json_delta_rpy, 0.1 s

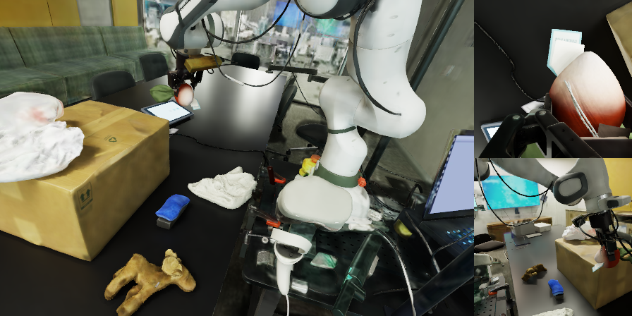R 593 -154 358, 15 -21 -97, 48 87 -11, 67. Camera 185 661 647, 16 -84 -52, -95 -28 16

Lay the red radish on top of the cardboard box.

{"arm": {"position": {"x": 10.6, "y": 10.9, "z": -0.6}, "grip": 0.30}}
